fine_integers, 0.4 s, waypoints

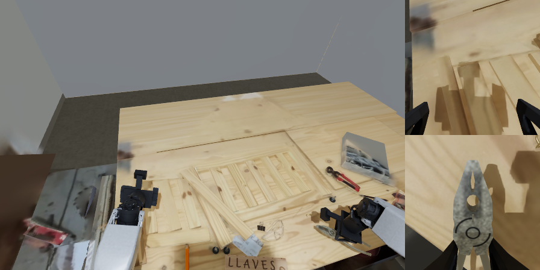R 454 -507 54, 2 4 -100, 88 -48 0, 32. L 599 275 138, 79 6 -61, -2 -99 -13, 89. Base. Camera 155 60 866, 73 -3 -68, -1 -100 3
45380,-50708,5368,-26793,-15903,-607,3172,59908,27491,13772,-27216,1228,-13278,8932,0,0,0

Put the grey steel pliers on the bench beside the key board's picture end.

40455,-41657,3944,-23413,-20030,-237,0,59909,27516,13776,-27214,1223,-13278,8931,-1,1,1
